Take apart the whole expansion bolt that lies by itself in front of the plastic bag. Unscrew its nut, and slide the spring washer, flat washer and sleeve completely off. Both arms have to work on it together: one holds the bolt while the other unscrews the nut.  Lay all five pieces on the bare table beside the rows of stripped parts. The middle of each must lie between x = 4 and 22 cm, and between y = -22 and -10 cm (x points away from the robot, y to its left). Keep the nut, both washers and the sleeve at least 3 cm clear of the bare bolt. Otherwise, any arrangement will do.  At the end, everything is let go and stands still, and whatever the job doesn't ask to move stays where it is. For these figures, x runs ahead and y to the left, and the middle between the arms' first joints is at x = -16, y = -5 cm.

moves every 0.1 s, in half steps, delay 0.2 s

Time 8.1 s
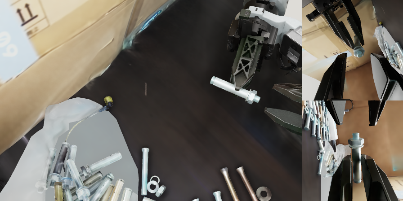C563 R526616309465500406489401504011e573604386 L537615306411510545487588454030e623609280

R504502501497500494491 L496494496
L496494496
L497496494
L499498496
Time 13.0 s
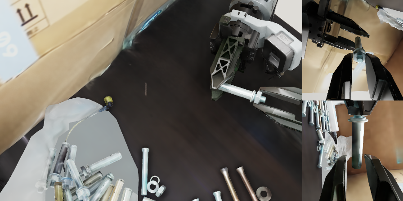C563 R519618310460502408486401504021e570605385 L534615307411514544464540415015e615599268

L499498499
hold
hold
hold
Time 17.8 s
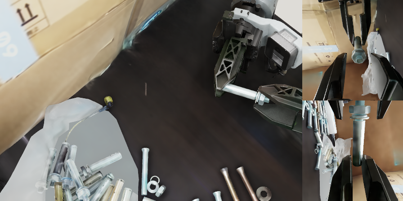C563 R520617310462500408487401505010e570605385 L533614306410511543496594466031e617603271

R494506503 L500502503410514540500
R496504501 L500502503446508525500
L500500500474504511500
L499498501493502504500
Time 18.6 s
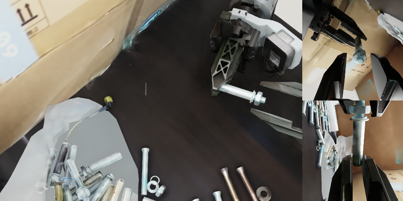C563 R519618310460502408487401504010e570605385 L533614307411513544471558424031e615601269

L499498499527494488487
L500498500551492475490
L500498500588486459490
L500498500613482447490
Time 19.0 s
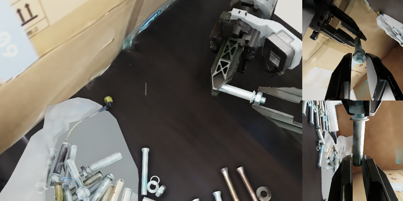C563 R519618310460502408487401504010e570605385 L533615307411514543475564428017e615601269

L500498500628480440490
L500496500631480440490
L501496501631480440490
L501496499631480440490
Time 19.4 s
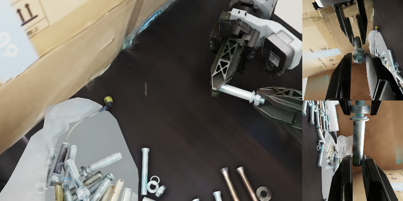C563 R519618310460502408487401503010e570605385 L533615307410514541511599492017e617604272

L501496499634480440490
L501496499634480440490
L501498499632480438490
L503498500631482440490
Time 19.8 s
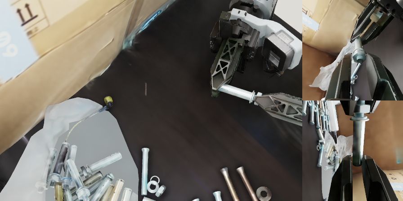C563 R519618310460502408487401503010e570605385 L533615307409514540539565565017e619609278

L501498501631482440490
L503500500631482440490
L504500501610484446490e485520554
L506500503590488457490e485516548
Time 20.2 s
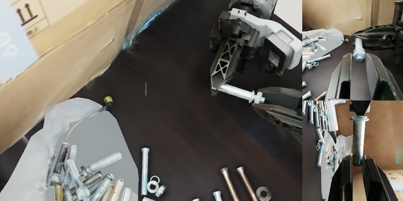C563 R519618310460502409487401504010e570605385 L533615307410515540538484591017e619613286

L506500503551494475515
L506500503526498489514
L503500503484504507510
L501500507456510521500
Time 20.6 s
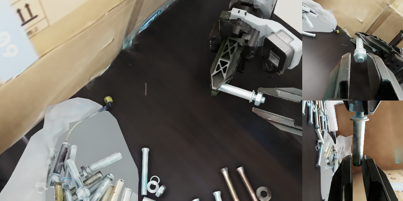C563 R519617310460502408487401504010e570605385 L534615306410517540525445580029e618615292

L500496511420516538500
L498492513402520551500
L500492514392522555500
L500494514390522556500
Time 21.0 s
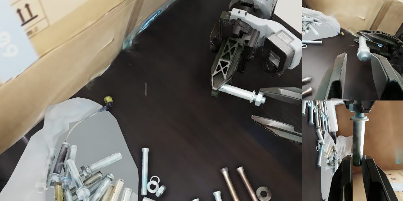C563 R519618310460502408487401504010e570605385 L534616306410517539537484592030e619613287

L501496516390522554500
L503496517390522554500
L504498516390522554500
L504500516389522552500
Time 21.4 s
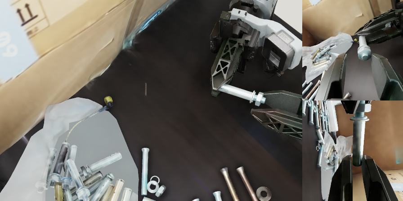C563 R519618310460502408487401504010e570605385 L533615305409515539540556573030e620610280

L504500516389524552500
L505502514389522552500
L505504511389522552500e493486484
L504504510388520551500
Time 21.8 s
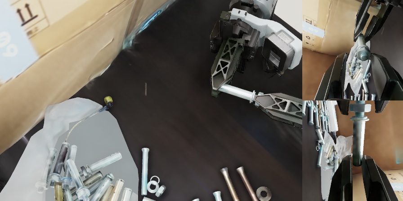C563 R519618310460502408487401504010e570605385 L532614305409513540520597514030e618606274

L501504507388520551500
L503502506386520552500
L503500506402518545500
L504500507416516540500
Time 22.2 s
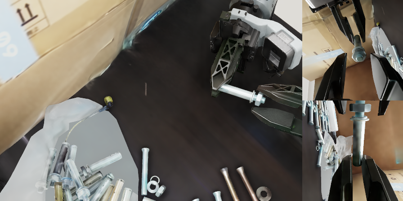C563 R519618310460502408487401504010e570605385 L533614306410513542488585448030e617603271

L501498507450510523500
L503498506477506511500
L501498504496502504500
hold
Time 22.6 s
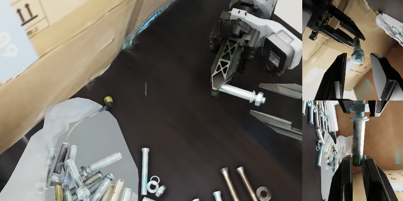C563 R519618310460502408487401504010e570605385 L533615307411514543472559424030e616602270

hold
hold
hold
L501500501501500499476
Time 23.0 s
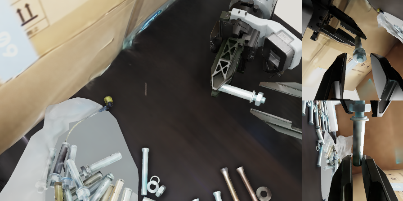C563 R519618310460502408487401504010e570605385 L533614307411513543471557423030e616602270

L501500501503500500476
L500500500527496488488
L500498500553492477490
L500498500590486457490
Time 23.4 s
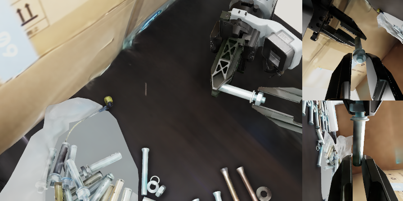C563 R519618310460502408487401504010e570605385 L533614307411513543473560425017e616602270

L500498500613484447490
L500498500627482441490
L501498501631482440490
L500498500632482438490
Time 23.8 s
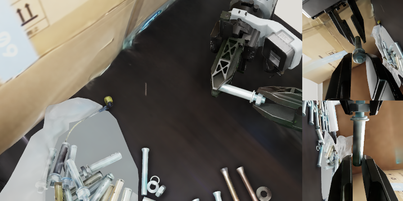C563 R519618310460502408487401504010e570605385 L533615307410513541501596472017e618605273

L500498500634482440490
L500498500632482441490
L501498499631482440490
L503496500631482440490
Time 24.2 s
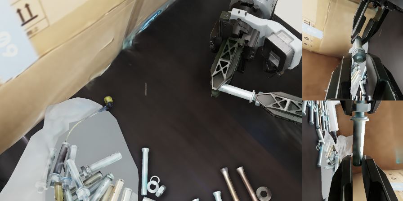C563 R519618310460502408487401503010e570605385 L533615307409513540531586541017e619609278

L503496500632482438490
L503498500631482440490
L503498500631484440490
L504500501610486449490
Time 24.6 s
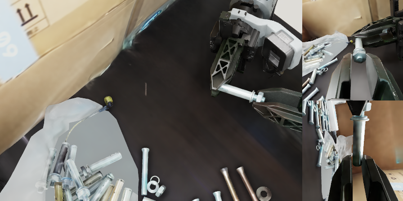C563 R519618310460502409487401504010e570605385 L533615307409515539540505591017e620613288

L504500501590490457490
L504498501551494475515
L503498503526498489515
L503498503483504508511
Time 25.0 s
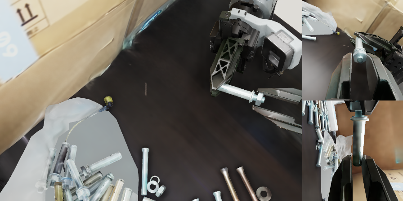C563 R519618310460502408487401504010e570605385 L534615307410516540528449582018e617615294

L501498510454512522500
L501496510420516538500
L498492513400520549500
L500490514392522555500
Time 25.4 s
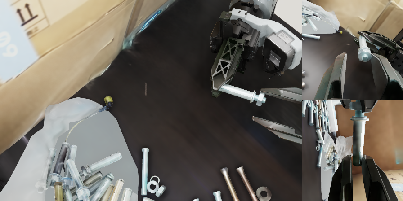C563 R519618310460502408487401504010e570605385 L534616306410517539532467589031e618615291

L498494516389522555500
L501496516389522555500
L503496517389524555500
L504498516389524552500
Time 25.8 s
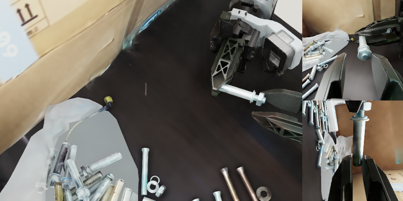C563 R519618310460502408487401504010e570605385 L533615305409515538541539582031e620612284

L504498516389522552500
L503500514389522552500
L503502511389522552500
L503504509388520551500e493486482
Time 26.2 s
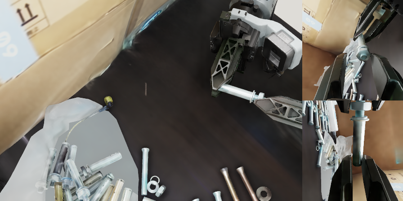C563 R519618310460502408487401504010e570605385 L533614306409512540526591531031e619608278

L504506507388520551500e495488486
L503504506386518552500
L503502506386520552500
L501498504400516547500
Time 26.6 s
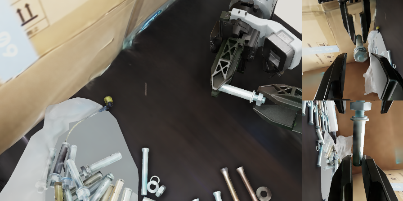C563 R519618310460502408487401504010e570605385 L533614306410512542496593464031e618605274

L500498503416514540500
L500498503450508523500
L501498501477504511500
L501498501493502504500
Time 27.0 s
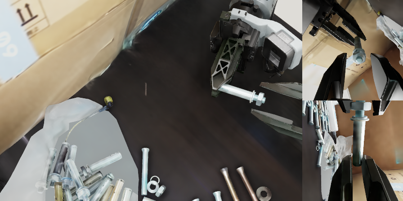C563 R519618310460502408487401504010e570605385 L533614307411513543473560425031e617603272

hold
hold
hold
hold
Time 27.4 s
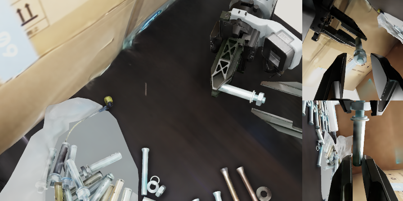C563 R519618310460502408487401504010e570605385 L533614307411513543471557423031e617603271

L499496499501500499476
L499496499503500497476
L499498499527496485487
L500498500551492475491
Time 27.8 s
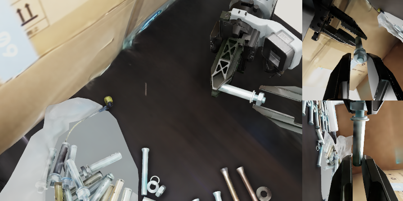C563 R519618310460502408487401504010e570605385 L533614307411513543471557423016e617603271

L500498500584486460491
L500498500604484452491
L500498500614482448490
L500498500617482448490
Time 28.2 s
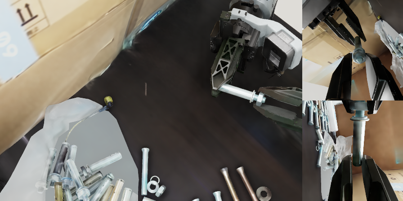C563 R519618310460502408487401504010e570605385 L533614307410514542491587452016e618605273

L500498500618482447490
L500496500618482447490
L501498499618482447490
L500498497618482447490
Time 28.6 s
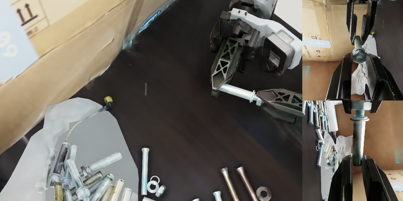C563 R519618310460502408487401504010e570605385 L533615306410514541524595519016e619608278

L500496500617482448490
L501498499617482448490
L501498499615482447490
L501498499617482445490
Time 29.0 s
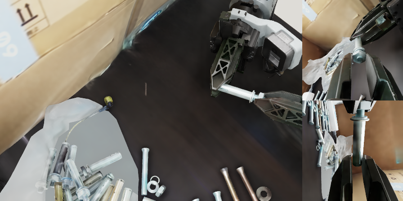C563 R519618310460502408487401504010e570605385 L533615307410515540541557571016e620612285

L503498500617482445490
L503498500615482447490
L503498500601484455490
L504500501585488462490
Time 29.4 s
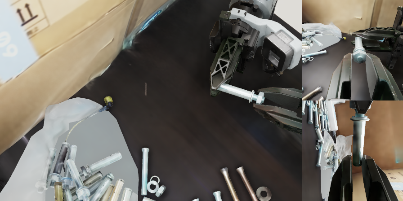C563 R519618310460502409487401504010e570605385 L534615307410517540538483591016e618615294

L504498501551494478516
L504498501524498490516
L501500504483504508511
L501498513456512523500
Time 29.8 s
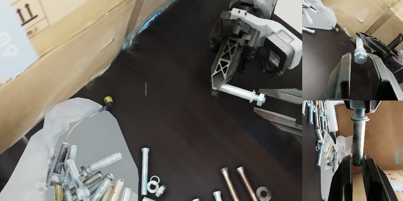C563 R519618310460502408487401504010e570605385 L534615306410518539521439576029e614616299

L500494514422516540500
L498494516400520549500
L498494516390522554500
L498498516387522553500
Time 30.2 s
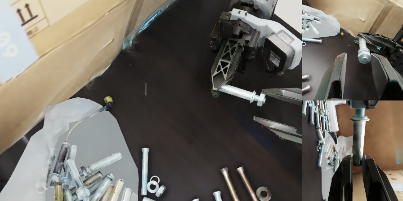C563 R519618310460502408487401503010e570605385 L534615305410517539533469589030e617615295

L498498516389522555500
L500500514387522556500
L501500516386522555500
L503502514387522553500
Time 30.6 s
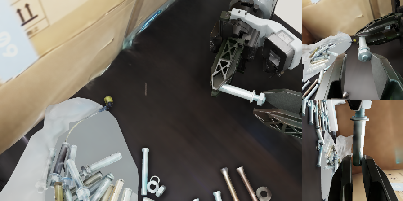C563 R519618310460502408487401504010e570605385 L533614305409515539541552575030e620612285

L504502513386522552500
L504504510386522552500
L504504510386522552500
L504506510386522552500
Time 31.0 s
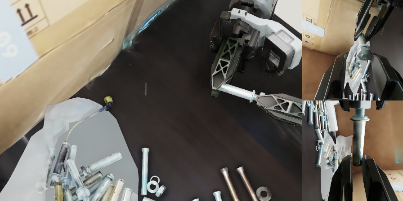C563 R519618310460502408487401504010e570605385 L533614305409513540524594524030e620609279

L503508509386520552500
L503504509386520552500
L503502509400518547500
L503500506415516538500
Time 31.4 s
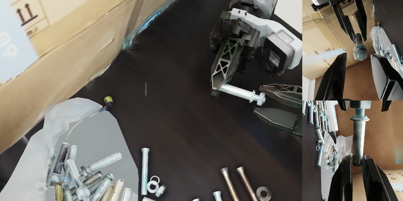C563 R519618310460502408487401504010e570605385 L533614306410513542488585449030e618605273

L501502504450510523500
L500500503477504511500
hold
hold
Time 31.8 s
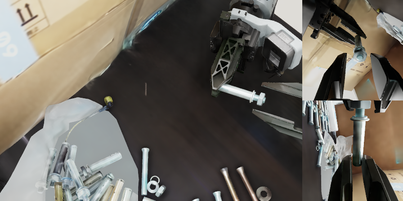C563 R519618310460502408487401504011e570605385 L533614306411514543472558424030e617603271

hold
hold
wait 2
L500502500501500499476
L501502501503500497476
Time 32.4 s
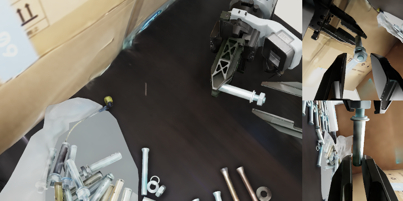C563 R519618310460502408487401504011e570605385 L533614307411514543471557423030e617603271

L501502501528496486488
L501502501553492474491
L501502501587488457491e504508507
L501502501608484448491e505512514
